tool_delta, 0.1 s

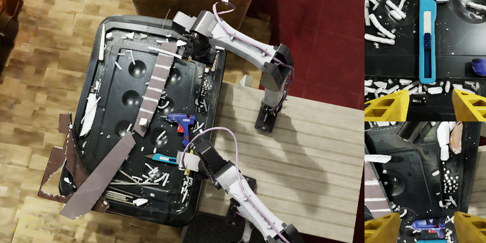R 54 1131 345, -5 98 -18, 95 -1 -32, 55. L 30 1207 -13, -52 85 9, 18 1 98, 45. Camera 1259, 0 99 12, 100 0 0

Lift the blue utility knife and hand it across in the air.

R500500500500500500501 L504497500500503499499
